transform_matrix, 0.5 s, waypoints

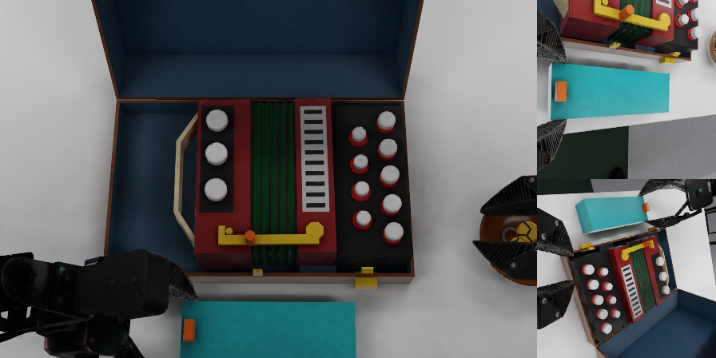R 386 -188 155, 21 70 -68, 96 -28 0, 29. L 302 93 40, 2 -57 -82, -100 -4 0, 64. Camera 159 0 861, 36 2 -93, 3 -100 -1
right matrix: 0.188 0.960 0.206 0.386 0.656 -0.279 0.701 -0.188 0.731 0.004 -0.683 0.155; gripper: 0.029
left matrix: 0.030 -0.999 0.022 0.302 -0.820 -0.037 -0.572 0.093 0.572 -0.001 -0.820 0.040; gripper: 0.064

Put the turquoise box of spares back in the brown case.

right matrix: 0.189 0.960 0.208 0.386 0.656 -0.281 0.700 -0.188 0.730 0.004 -0.683 0.155; gripper: 0.030
left matrix: 0.407 -0.868 0.285 0.329 -0.710 -0.496 -0.500 0.112 0.575 0.001 -0.818 0.191; gripper: 0.050
